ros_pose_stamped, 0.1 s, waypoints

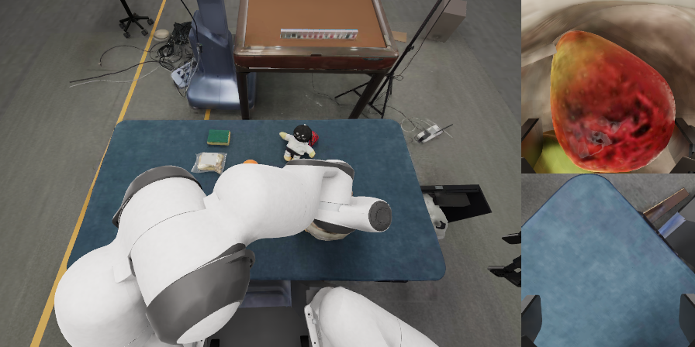R 164 -565 323, 0 0 -100, -73 68 0, 85. L 341 -245 60, 30 12 -95, -95 16 -28, 77. Camera 133 -16 848, 41 2 -91, 1 -100 -1
right_pose: {position: {x: 0.1642, y: -0.5646, z: 0.3228}, orientation: {x: 0.401, y: -0.916, z: -0.002, w: 0.001}}
right_gripper: {position: 0.0849}
left_pose: {position: {x: 0.3410, y: -0.2447, z: 0.0597}, orientation: {x: -0.646, y: 0.746, z: -0.056, w: 0.154}}
left_gripper: {position: 0.0770}

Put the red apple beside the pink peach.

right_pose: {position: {x: 0.1641, y: -0.5648, z: 0.3222}, orientation: {x: 0.407, y: -0.914, z: 0.000, w: 0.002}}
left_pose: {position: {x: 0.3403, y: -0.2508, z: 0.0514}, orientation: {x: -0.645, y: 0.747, z: -0.051, w: 0.150}}
left_gripper: {position: 0.0371}
